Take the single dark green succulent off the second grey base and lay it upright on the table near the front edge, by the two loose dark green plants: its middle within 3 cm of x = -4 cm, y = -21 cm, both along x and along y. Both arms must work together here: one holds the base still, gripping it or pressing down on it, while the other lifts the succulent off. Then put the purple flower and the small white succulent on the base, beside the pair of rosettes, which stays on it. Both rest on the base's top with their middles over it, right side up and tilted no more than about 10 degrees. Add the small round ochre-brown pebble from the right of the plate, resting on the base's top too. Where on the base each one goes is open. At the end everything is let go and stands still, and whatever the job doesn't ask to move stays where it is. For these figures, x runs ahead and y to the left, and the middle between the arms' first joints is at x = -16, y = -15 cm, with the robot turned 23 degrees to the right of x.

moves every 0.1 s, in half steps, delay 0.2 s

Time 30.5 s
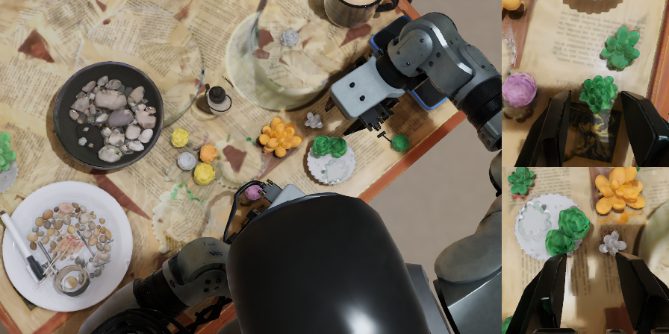C582 R527717297453580462441503581036e572668275 L511727263534585541577500436038e458687227

R486514516507480494500 L500494500
R480516515509480495500 L499492502
R489518510509488495500 L502480501
R494520504506494496500 L502470501
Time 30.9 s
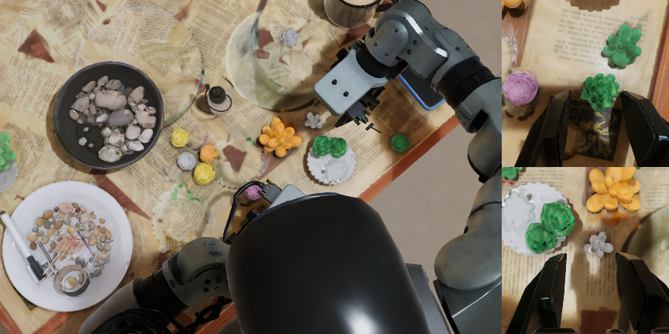C582 R523720300461583460431503573036e566667280 L510727263533585540577500436038e458687227

R492514503 L502472501
R496506505 L496474505500504500500
R496496509e498486510 L489474510499506502500
R496494509e498484510 L486472511497506501500
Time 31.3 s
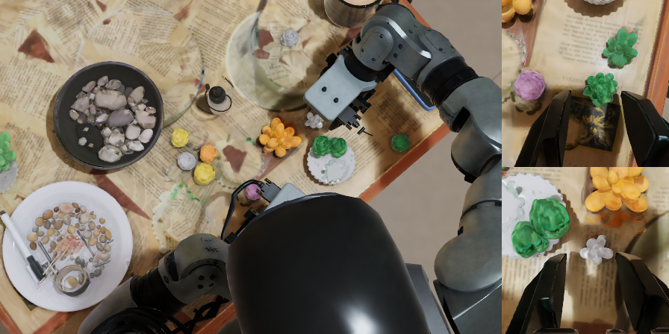C582 R522724299464584460429503570036e562668281 L510724263532586540577501436038e458687228

R497494505 L485478508
R497494505 L482486509496504500506
R496492509 L479492512497504501506
R497492507 L476494513
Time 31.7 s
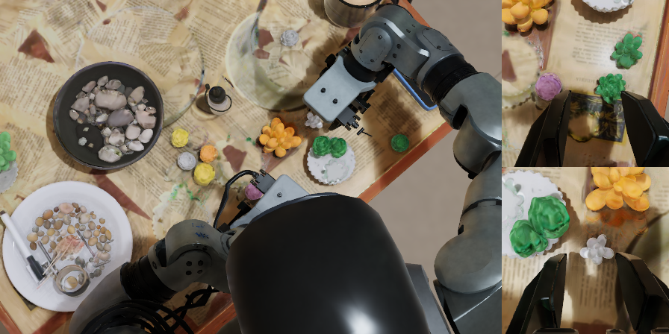C582 R522724299465585460428503570036e562666282 L507720265532586539575501434040e456685231

R497494505 L479496512498502499500e475474511
R497496503 L480494515500502500500e477474511
L483496514
L487498509498502499500
